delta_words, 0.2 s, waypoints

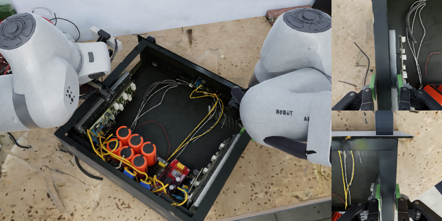R 200 663 311, -1 100 -5, 85 -2 -53, 25. L -161 662 421, 19 94 28, 83 0 -56, 37. Camera 771, 0 87 49, 100 0 0

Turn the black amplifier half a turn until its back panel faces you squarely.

R right 9 up 21 away 24 tipaway 2 close 25 L left 1 up 31 near 9 ccw 3 close 37
